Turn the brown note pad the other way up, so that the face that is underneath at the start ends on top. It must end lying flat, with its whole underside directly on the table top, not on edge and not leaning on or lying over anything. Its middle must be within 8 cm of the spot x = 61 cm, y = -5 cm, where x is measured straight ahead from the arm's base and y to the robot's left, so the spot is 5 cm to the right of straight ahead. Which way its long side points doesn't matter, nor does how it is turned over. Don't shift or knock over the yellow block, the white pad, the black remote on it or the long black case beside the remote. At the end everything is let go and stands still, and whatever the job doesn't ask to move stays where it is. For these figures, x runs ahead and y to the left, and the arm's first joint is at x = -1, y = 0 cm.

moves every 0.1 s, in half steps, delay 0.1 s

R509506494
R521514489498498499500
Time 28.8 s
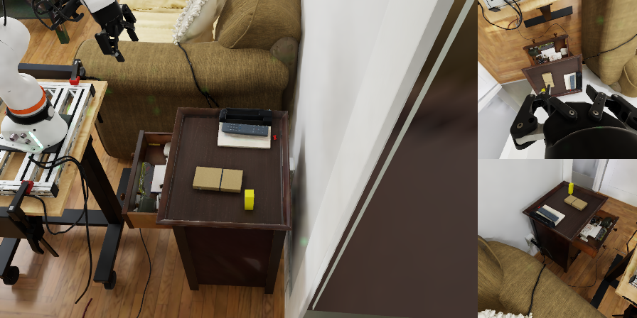C553 R425683480525597496530496595088e287612482

R543530477
R559544465495496496500
R564550458494494498500
R569558452493494500500
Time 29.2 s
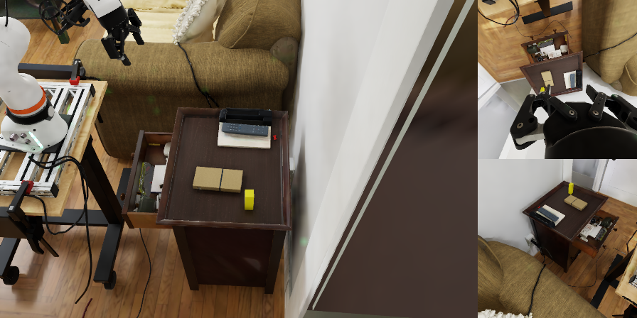C553 R429685479526596497530495595088e291610482

R569562452493492500500
R572564452494492498500
R557550461496492499500
R555554461496492499500
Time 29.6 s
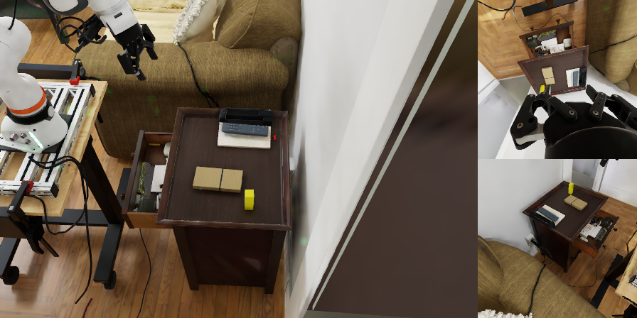C553 R439695473528596495528497596088e304603482

R556556460496492499500
R563560457497492498500
R553550463496492499500
R553556463496492499500
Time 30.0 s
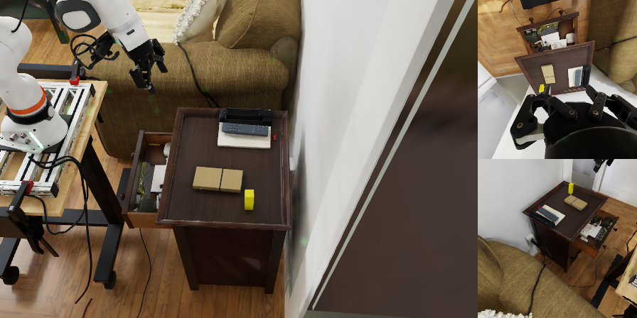C553 R445704469529596495525497597088e316599480

R555562461497492498500
R556570460497492498500
R547558465497492498500
R545564464497492498500
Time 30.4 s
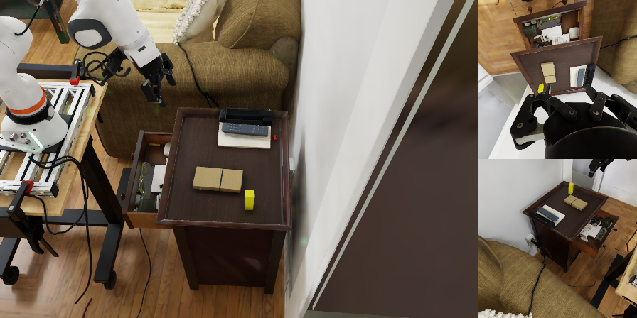C553 R451713465531595496523497597088e328597478

R545570467497492498500
R546578462498492496500
R539566469497494498500
R537572468498494499500
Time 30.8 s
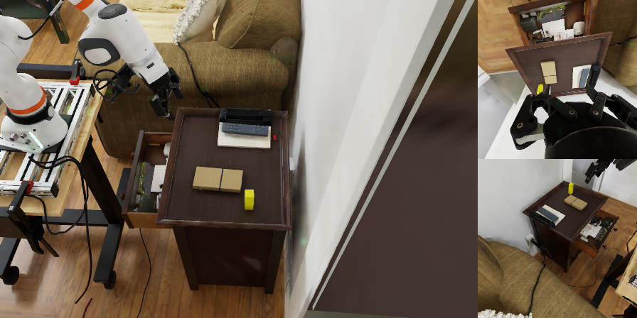C553 R455722461532595496521497598088e339597475

R536576469497494498500
R537584468498494496500
R531570473
R526576472
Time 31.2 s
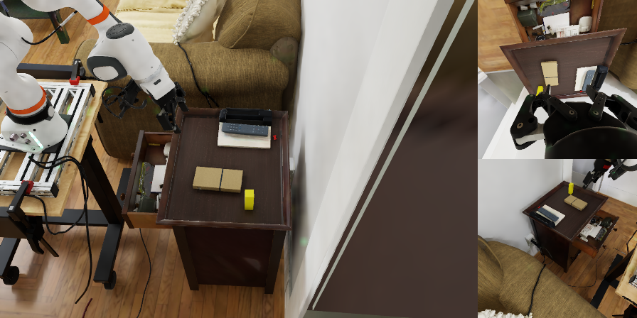C553 R459734458533594496519497598088e354599472

R526580472497498498500
R525588474495498496500
R521572479
R517578478494498498500
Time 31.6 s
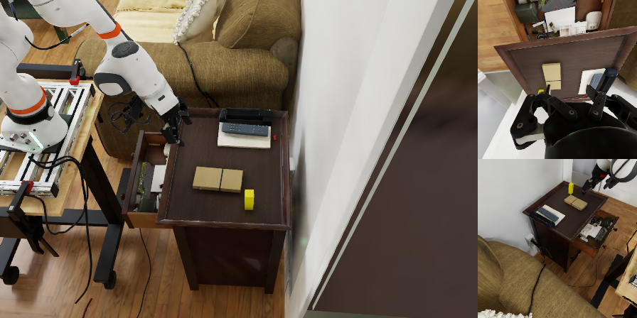C553 R461746454534594496519498598088e367604470

R515580476492496497500
R515588474490496497500
R513574477491496498500
R511574476488498499500
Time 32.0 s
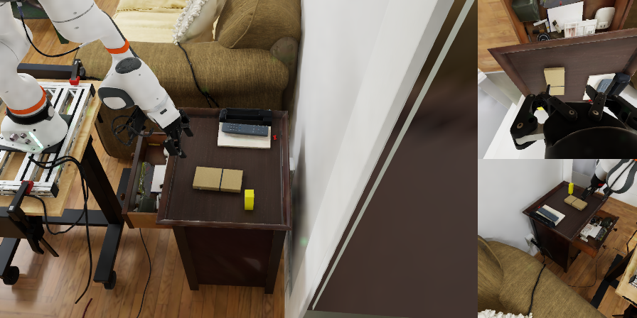C553 R461757451535593493519500598088e378610468

R512566474486498499500
R512560474484498498500
R511554478484498498500
R510546480486498499500
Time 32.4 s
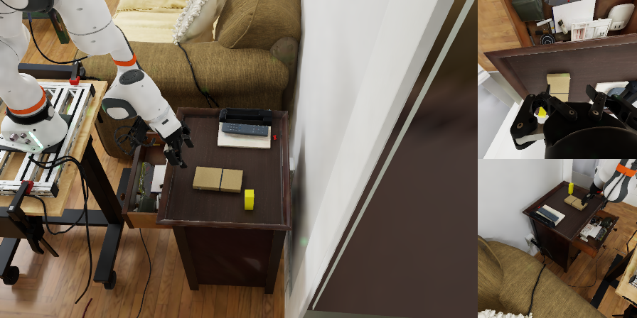C553 R460767448535593489519505598088e388617470

R510536480487498500500
R511524483490498500500
R511516483490498497500
R511512483490498497500
